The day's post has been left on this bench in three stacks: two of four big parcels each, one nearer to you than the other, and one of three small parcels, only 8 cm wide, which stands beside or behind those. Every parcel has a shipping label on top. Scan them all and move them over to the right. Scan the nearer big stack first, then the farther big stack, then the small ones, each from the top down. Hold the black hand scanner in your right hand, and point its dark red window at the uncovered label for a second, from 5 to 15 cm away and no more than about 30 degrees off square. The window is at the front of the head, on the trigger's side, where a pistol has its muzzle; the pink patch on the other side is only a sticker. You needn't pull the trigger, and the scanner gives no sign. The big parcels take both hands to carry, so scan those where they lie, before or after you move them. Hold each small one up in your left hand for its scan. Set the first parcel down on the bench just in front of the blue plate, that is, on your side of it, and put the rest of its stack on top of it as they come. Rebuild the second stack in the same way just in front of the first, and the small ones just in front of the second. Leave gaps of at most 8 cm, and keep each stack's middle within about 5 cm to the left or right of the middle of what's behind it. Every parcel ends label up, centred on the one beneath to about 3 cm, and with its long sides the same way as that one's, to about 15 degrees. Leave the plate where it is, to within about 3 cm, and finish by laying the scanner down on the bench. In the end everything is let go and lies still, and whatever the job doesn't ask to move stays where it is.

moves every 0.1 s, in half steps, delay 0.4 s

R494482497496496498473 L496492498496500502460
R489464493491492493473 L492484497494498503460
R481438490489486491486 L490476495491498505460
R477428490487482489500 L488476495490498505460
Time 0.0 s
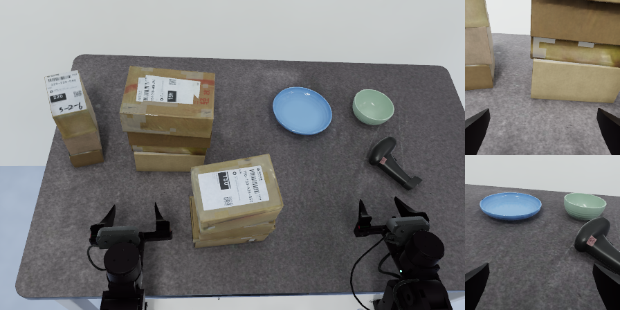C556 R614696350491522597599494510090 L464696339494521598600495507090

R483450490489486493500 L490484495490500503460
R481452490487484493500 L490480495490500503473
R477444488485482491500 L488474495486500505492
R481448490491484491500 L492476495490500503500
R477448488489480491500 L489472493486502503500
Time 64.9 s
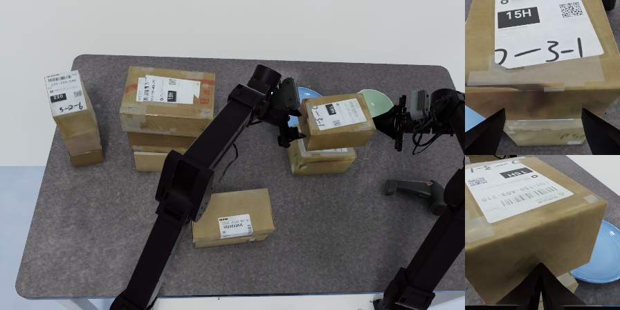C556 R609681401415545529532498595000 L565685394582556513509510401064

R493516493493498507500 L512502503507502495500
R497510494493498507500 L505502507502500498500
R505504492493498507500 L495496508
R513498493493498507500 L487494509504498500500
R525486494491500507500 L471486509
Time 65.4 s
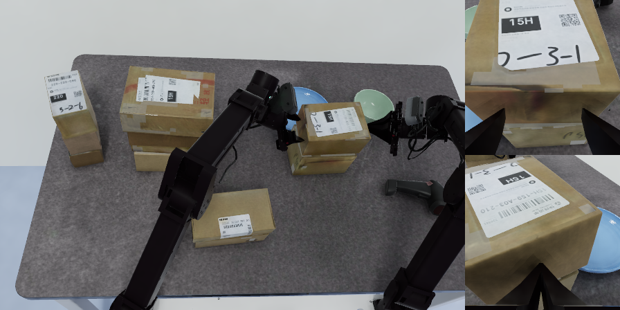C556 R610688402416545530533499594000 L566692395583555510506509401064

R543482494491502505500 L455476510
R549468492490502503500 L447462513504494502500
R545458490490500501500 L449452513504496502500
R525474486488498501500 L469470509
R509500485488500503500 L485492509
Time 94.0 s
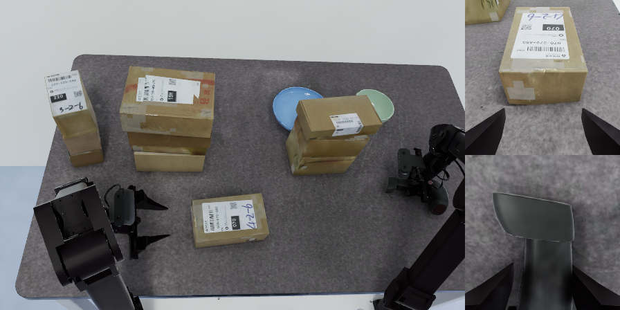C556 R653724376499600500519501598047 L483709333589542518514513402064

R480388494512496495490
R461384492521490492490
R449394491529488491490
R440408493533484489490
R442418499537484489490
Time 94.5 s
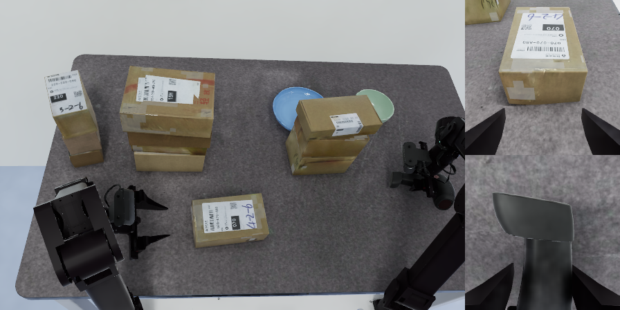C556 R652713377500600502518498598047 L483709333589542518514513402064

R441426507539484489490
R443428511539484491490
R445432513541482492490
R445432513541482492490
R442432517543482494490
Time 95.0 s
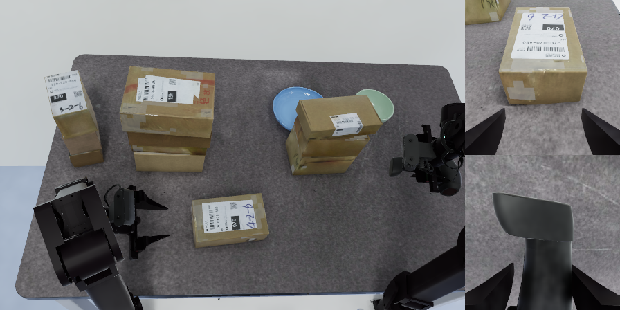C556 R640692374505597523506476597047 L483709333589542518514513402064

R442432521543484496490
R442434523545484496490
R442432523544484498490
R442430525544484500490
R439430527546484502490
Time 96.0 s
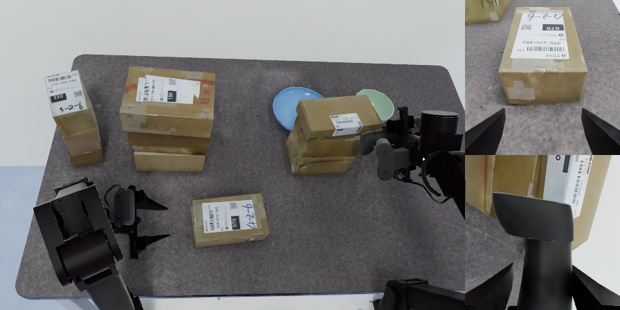C556 R606664378492565576475425561047 L483709333589542518514513402064

R433418532549488512490
R433420532549488514490
R435420530549490516490
R437420529547492516490
R439418529547494518490
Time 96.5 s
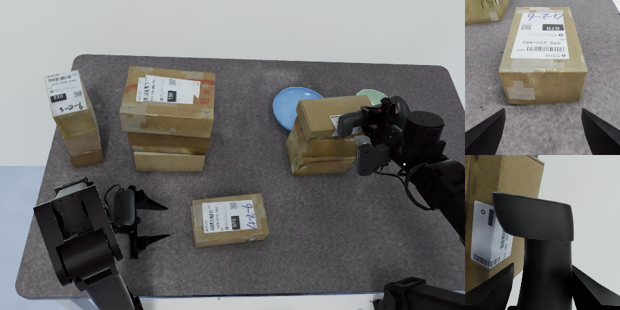C556 R589652384477539589472409532047 L483709333589542518514513402064

R458430520537496515490
R477444512529498513490
R487452507521502510490
R491456505519502508490
R494458503517502508490
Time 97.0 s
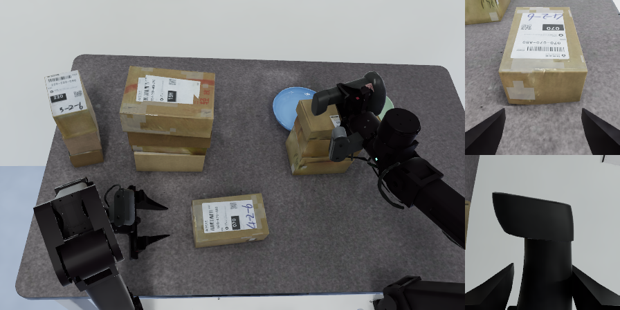C556 R573643390466512593479402505047 L483709333589542518514513402064

R496454504519502510490
R494454501517500510490
R494456501517500508490
R498458500515502507490
R502464498513502507490
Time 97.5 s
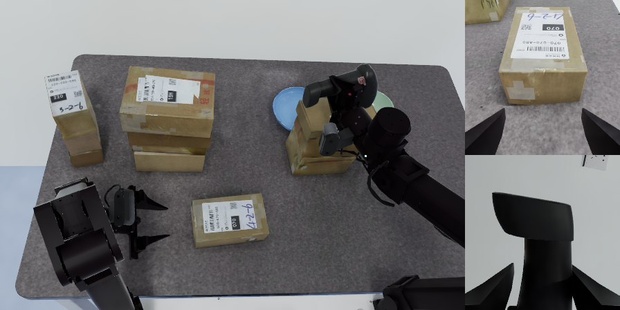C556 R568639392463502593483402495047 L483709333589542518514513402064

R506464499511502507490
R506466499512502505490
R506468499510502505490
R506466497510502505490
R506472499510502505490
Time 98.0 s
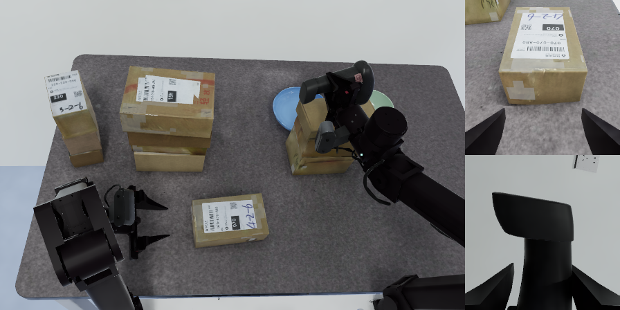C556 R566637393463498593484402491047 L483709333589542518514513402064

R506482499506502505490
R504492500
hold
hold
hold
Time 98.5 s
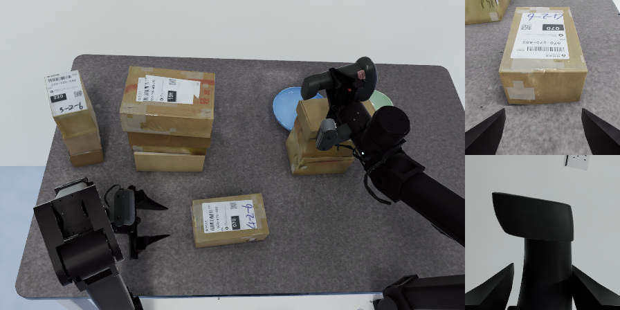C556 R566634393463494593486402488047 L483709333589542518514513402064

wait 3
R484510480500494498490
R467520461502490498490
R450530447502484498490
R449534447502482498490
R450532447504484498490
R467520463504490498490
R467520463502488498490
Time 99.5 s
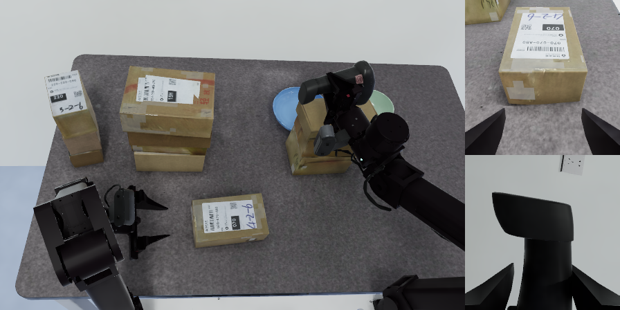C556 R564634389461492592488402486047 L483709333589542518514513402064

R462524454504486498490
R449532445504482498490
R463524461502488498490
R467520463502488498490
R462528454502486498490
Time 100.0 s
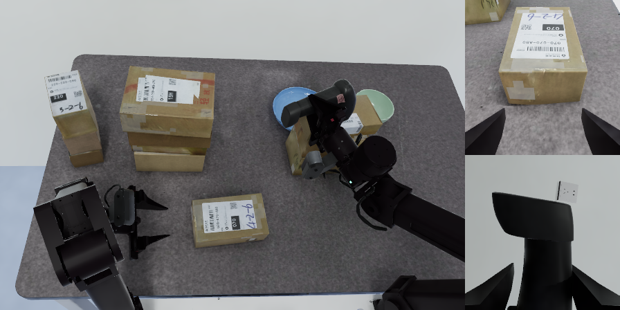C556 R553641377450490586489402483047 L483709333589542518514513402064

R451534443504482498490
R465524461504486498490
R467522463502488498490
R458528454502484498490
R449538443502480496490
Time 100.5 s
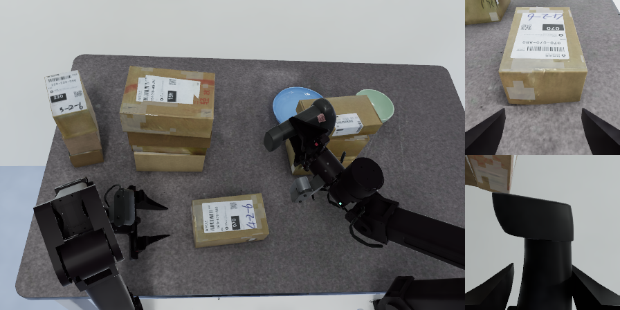C556 R544647366439489579492402480047 L483709333589542518514513402064

R465528461502486496490
R466524459504488498490
R460528452504486500490
R451538443504482498490
R467526461502486498490
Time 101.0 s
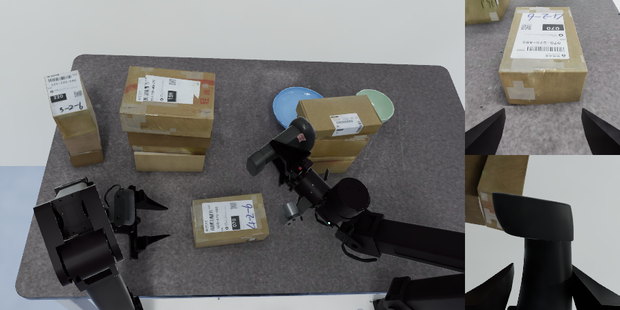C556 R534653356430489570494403478047 L483709333589542518514513402064

R469524461502488498490
R460528450504486500490
R451538439504482498490
R470528459502488498490
R471524461502488498490
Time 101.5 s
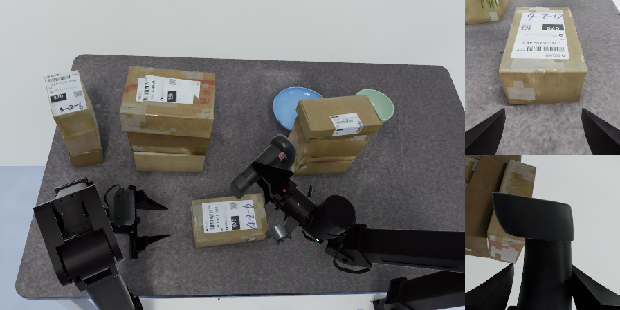C556 R526658346423487563496403476047 L483709333589542518514513402064

R464530453504486498490
R457536446504484498490
R468524459504488500490
R475514466504490500490
R477514468502492500490
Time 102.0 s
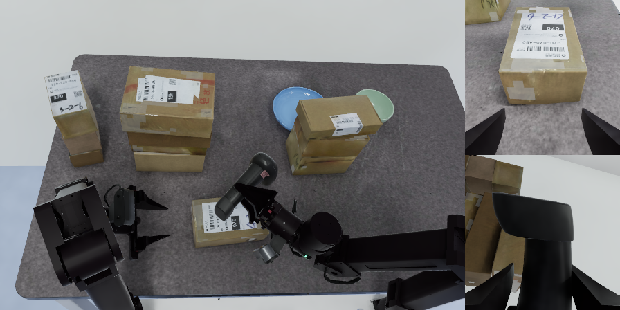C556 R518663336417486554500403474047 L483709333589542518514513402064

R477518470502492498490
R482518476502494498490
R488514481502494500490
R489512483
R489510483
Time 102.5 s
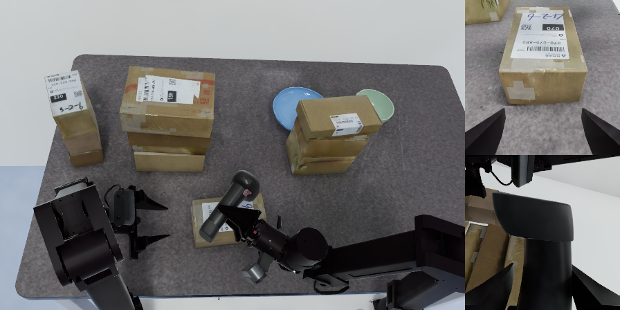C556 R509669326412485545502404473047 L483709333589542518514513402064

R489510483502496498490
R491512485
R491514487502496498490
R493512489
R497508494
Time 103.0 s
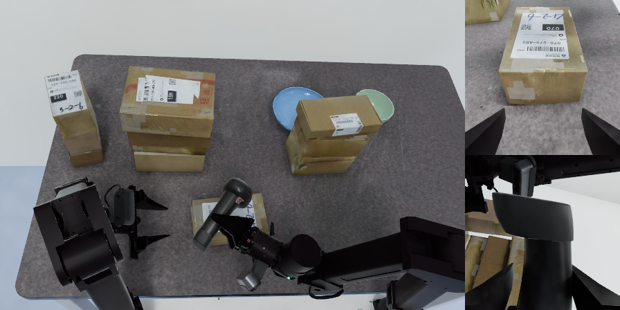C556 R506671323411484542504404473047 L483709333589542518514513402064

R499506494
R499506494
R501506494
R501508494
R501508494
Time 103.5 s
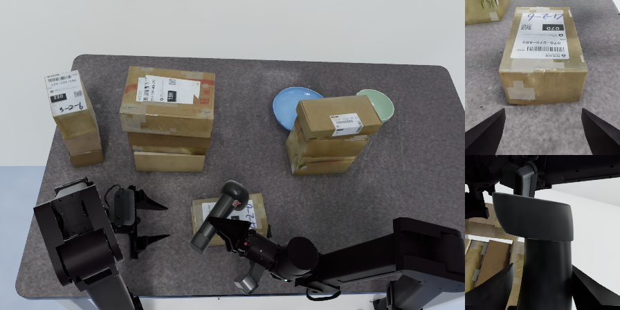C556 R505672322411484542505404472047 L483709333589542518514513402064

R500506496
R500504498
hold
hold
hold
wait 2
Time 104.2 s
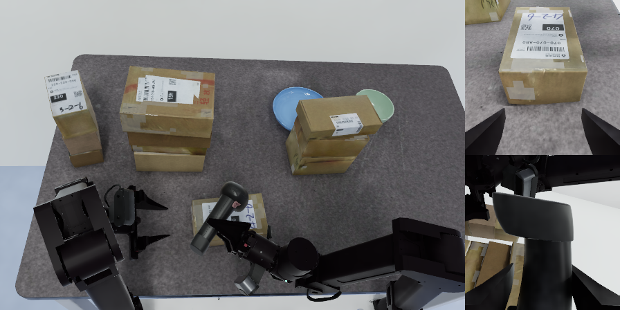C556 R505672321410484541504404472047 L483709333589542518514513402064

R489482511
R480464524500498500490
R468430547500496502490
R458414561498494502490
R454408566496494500490
R452414564496492500490
R452420564496492500490
R454426566496490500490
R456436566494490497490
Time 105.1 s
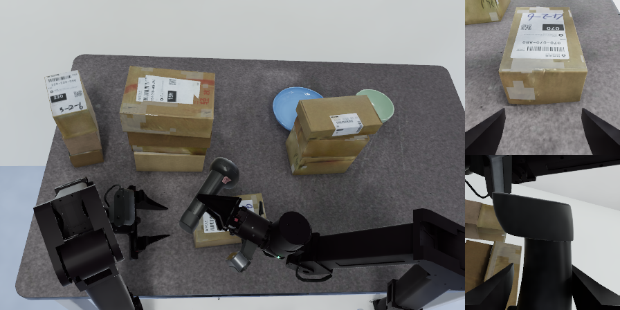C556 R499661328409483539506404471047 L483709333589542518514513402064

R458440565494492499490
R458446563494492501490
R460452563496492502490
R464460563496492502490
R468464561496492502490
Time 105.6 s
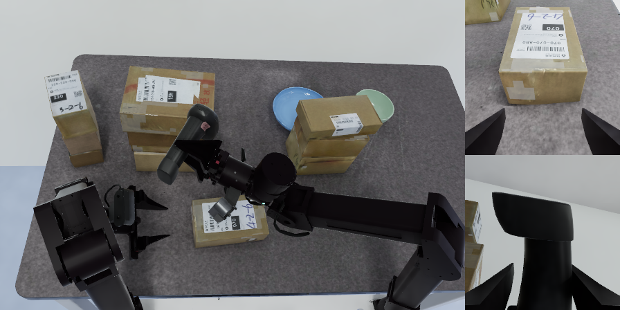C556 R488640345407482533509404473047 L483709333589542518514513402064

R481480536496494500490
R481486536496496500490
R476482540498494502490
R485486537
R489492535496498500490
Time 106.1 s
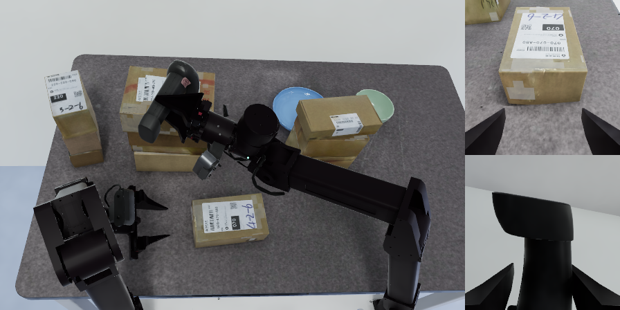C556 R478628359406480527513404475047 L483709333589542518514513402064

R485490531498496502490
R487492529
R492496527
R494496522496500500490
R494496520498498502490
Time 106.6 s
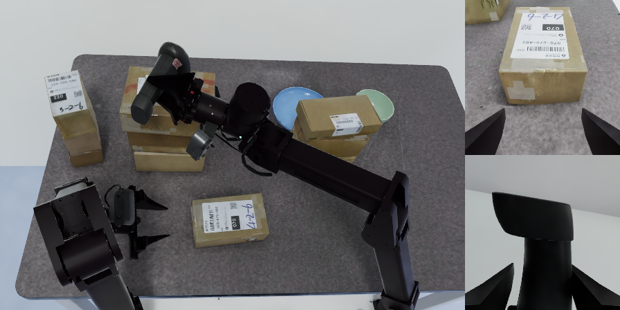C556 R473624367405479523515404476047 L483709333589542518514513402064

R494498520
R494500522
R494500520
R497500516498500500490
R501502514
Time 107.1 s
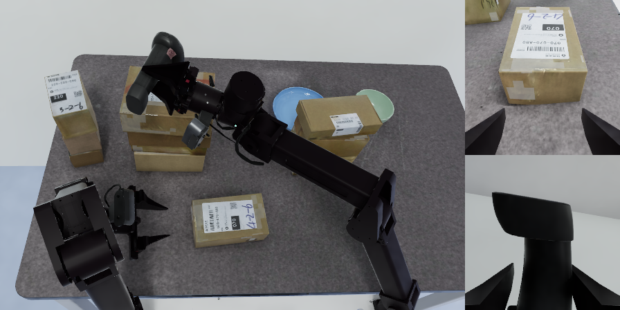C556 R471623372405478521517404476047 L483709333589542518514513402064

R501502510
R501500508
R501498506
R501500506
R501502506
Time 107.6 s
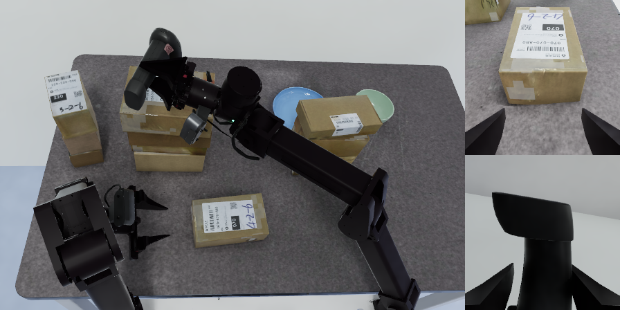C556 R469623374404478520517404476047 L483709333589542518514513402064

R501502506
hold
hold
hold
hold
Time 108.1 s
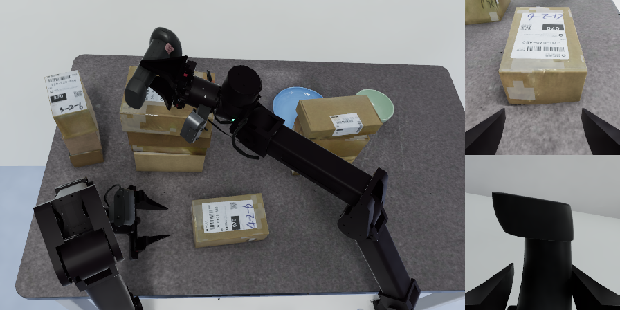C556 R470623375404478520517404477047 L483709333589542518514513402064

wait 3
R510500499496500498490
R522502498494502495490
R546506498493506491490
R565500496491510487490
R575498495489512487490
R577504493489512485490
R567512494489508485490
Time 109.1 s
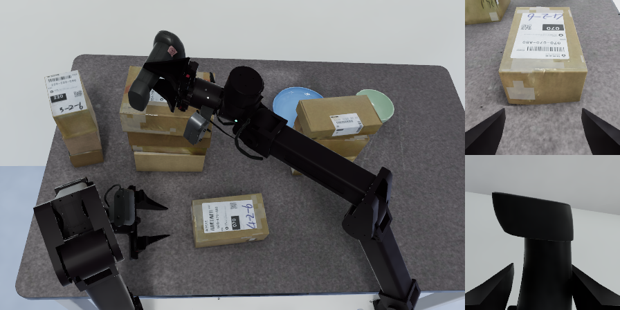C556 R471625375404481522514403480047 L483709333589542518514513402064

R567516496489510483490
R571518494488510481490
R575516493488512481490
R553510495493508487490
R553514495491508487490
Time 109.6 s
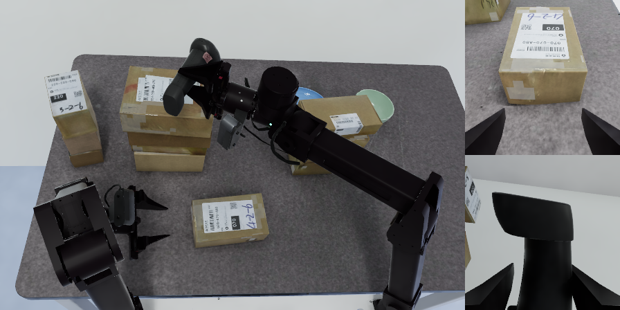C556 R489626375405497532500401489047 L483709333589542518514513402064

R563522492489508485490
R577520493487510483490
R553510495493508489490
R551514493491508487490
R561524489487508485490
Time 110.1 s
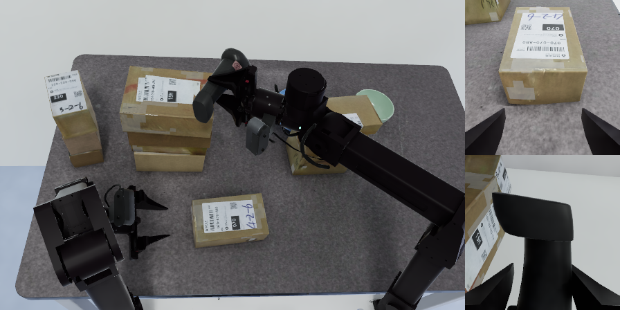C556 R504630374409512540487401500047 L483709333589542518514513402064

R575524491487512483490
R553514493493508487490
R551518493491508487490
R561524491487508485490
R577526493485512483490
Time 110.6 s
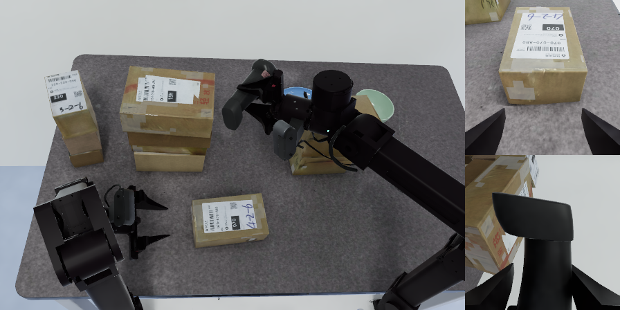C556 R519634374416526547476404511047 L483709333589542518514513402064

R553516491491508489490
R551520489491508489490
R559524489487510487490
R575528493485514485490
R551520491489508489490
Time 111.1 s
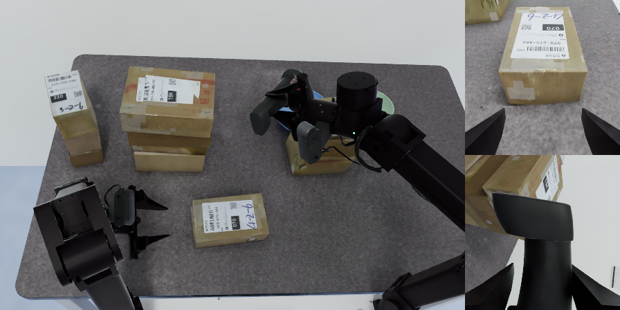C556 R532638374424539552468408522047 L483709333589542518514513402064

R549522490489508489490
R557526489487510487490
R573528490485514485490
R547520490489508489490
R547524490489508491490
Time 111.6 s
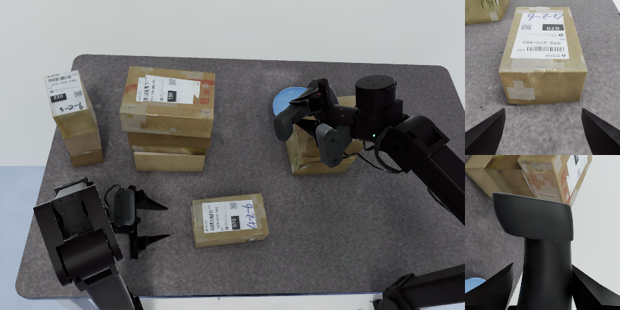C556 R547644374435552555462414535047 L483709333589542518514513402064

R557526489487510491490
R571530488483514488490
R543522488489508491490
R543524488489508491490
R555528489487512491490
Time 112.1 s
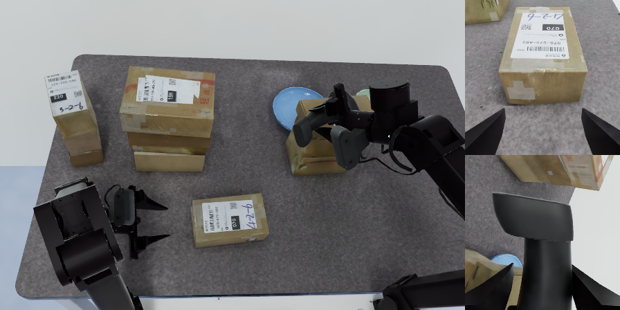C556 R561649374446563556459422547047 L483709333589542518514513402064

R569534490483516488490
R569536488481516488490
R567536488481516490490
R565538488481516490490
R565540488479518490490
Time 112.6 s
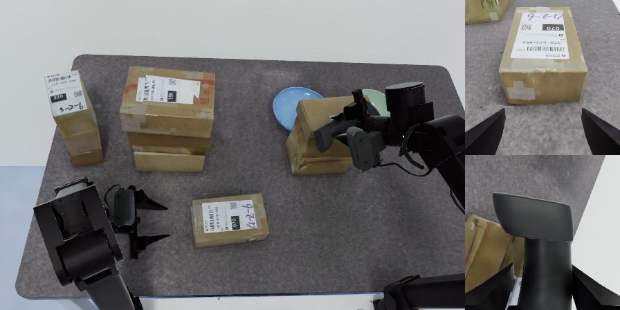C556 R575655374459573556460431560047 L483709333589542518514513402064

R567542488479518492490
R565542488479516492490
R563540490478516494490
R561542489478516494490
R563542488478518494490
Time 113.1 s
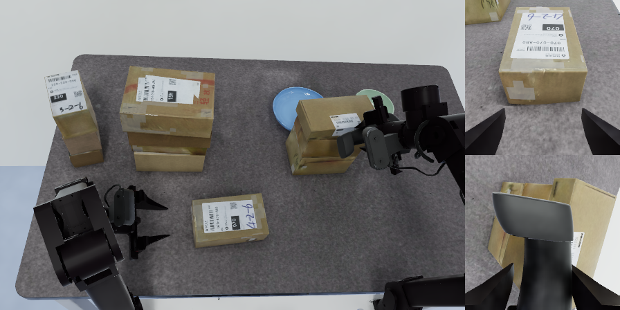C556 R592663375475583550466444576047 L483709333589542518514513402064

R561544487478516494490
R561546487478516496490
R561546487478516498490
R535530487484510499490
R533532485484510499490
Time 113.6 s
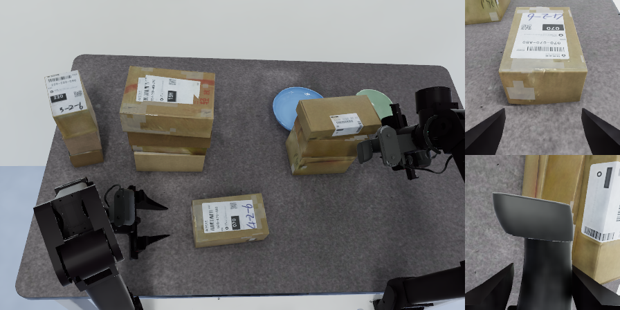C556 R609672375488591541478458588047 L483709333589542518514513402064

R543538486482512500490
R559548487478516500490
R537536487482510500490
R533534487484508503490
R541538490484510503490
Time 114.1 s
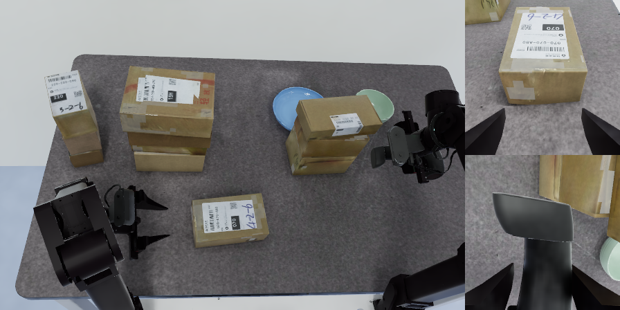C556 R622680375496595531489469594047 L483709333589542518514513402064

R553548489480514502490
R533534491486508503490
R531534491486506503490
R535542493484508505490
R545556490482510504490
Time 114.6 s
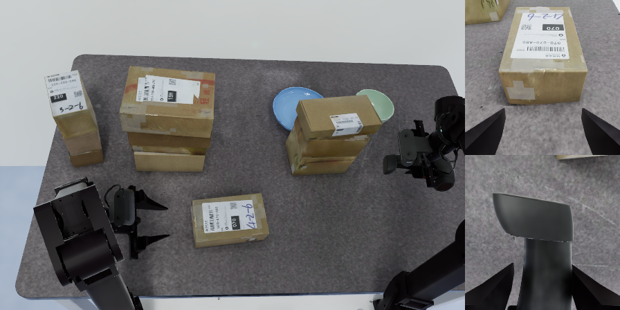C556 R635691375500598518501482598047 L483709333589542518514513402064

R529538489488506503490
R523540490490504503490
R523552492488504505490
R525564490486506505490
R517546487488504505490
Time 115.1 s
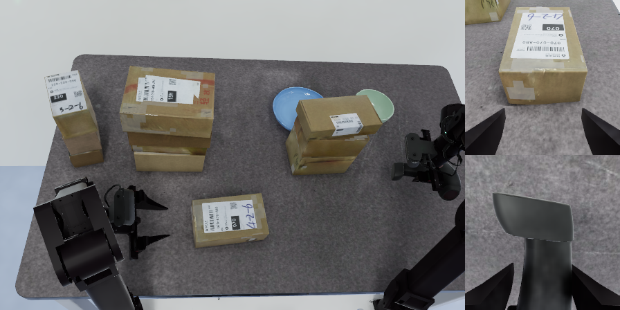C556 R646701376501600507511492599047 L483709333589542518514513402064

R501538488491500505490
R495538488493498505490
R491538487496498504490
R491532487496498504490
R491524487496498504490
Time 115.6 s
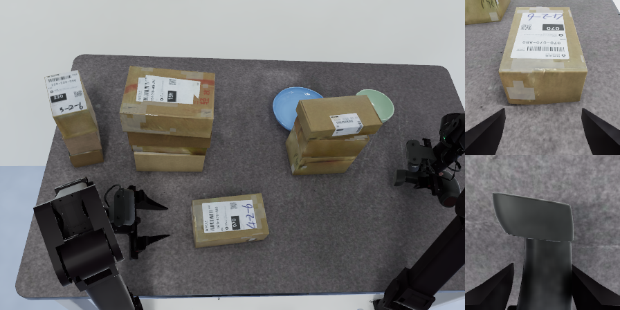C556 R653712376501600502516498599047 L483709333589542518514513402064

R491520487495498506490
R491520485493498505490
R489520485493498505490
R489520485493498505490
R489516487495498506490
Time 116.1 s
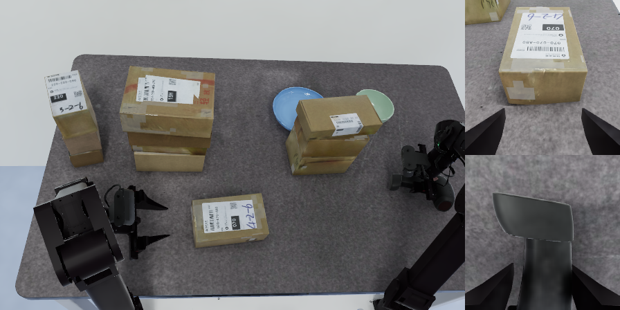C556 R654719377502600502516498599047 L483709333589542518514513402064

R489510487496498504490
R489506485493498505490
R487504485493498505490
R487504485493498505490
R487502485493498505490
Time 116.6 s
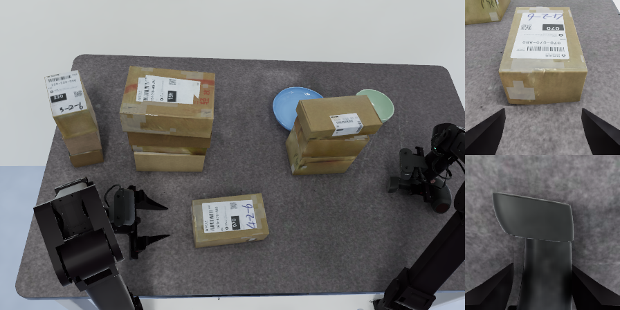C556 R654723377501600502516498599047 L483709333589542518514513402064

R487502485493498505490
R489502487496498504490
R493502493
R494500497
hold
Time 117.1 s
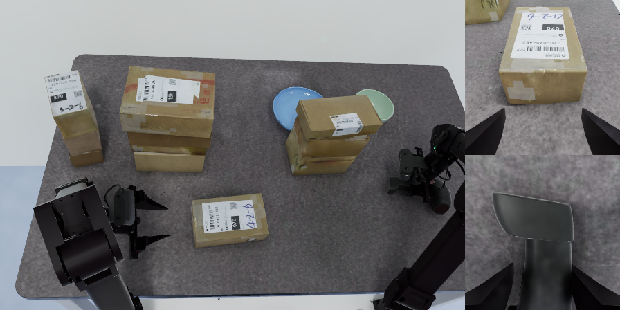C556 R654723376501600501516499599047 L483709333589542518514513402064

hold
hold
hold
hold
hold
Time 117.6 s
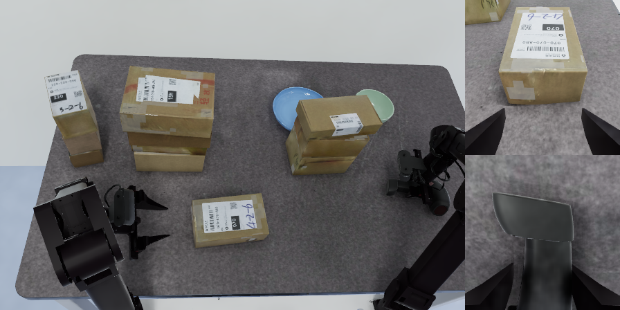C556 R653724375500600499515501599047 L483709333589542518514513402064

R500500500500500500522
R500500500500500500522
R500500500500500500518
hold
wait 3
R500484500
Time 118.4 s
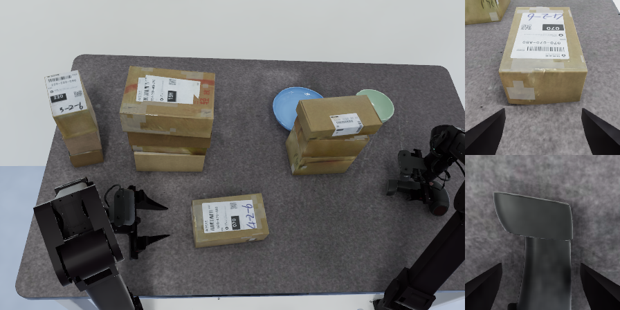C556 R653723375500600500515500599068 L483709333589542518514513402064

R500466500
R500452500
R500450500
R500444498
R500438498
R480432494506504505500
R461434488509506509500
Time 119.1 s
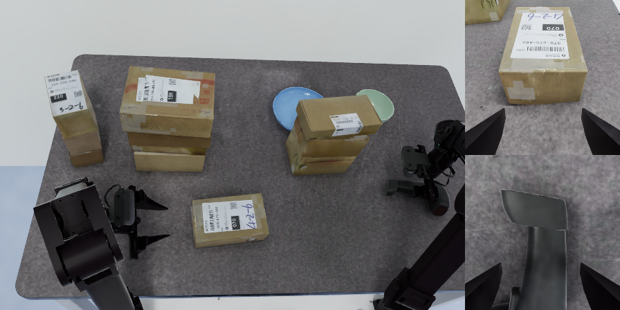C556 R653718375500600500515501599068 L483709333589542518514513402064

R439452486515510515500
R427472485518512518500
R423482487520512518500
R454488498515510511500
R454492500515510513500
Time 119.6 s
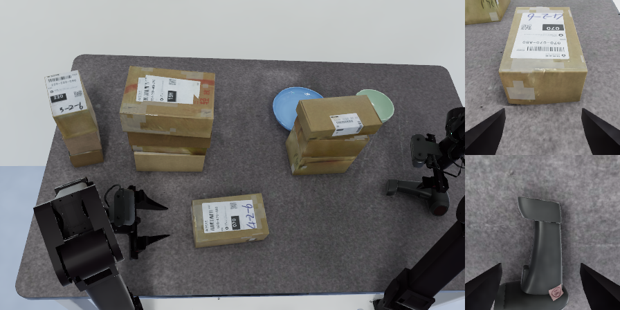C556 R648703374497600504517497598068 L483709333589542518514513402064

R440498493517510518500
R424492491520510520500
R424494493522510522500
R426496495522510524500
R426496493522508524500
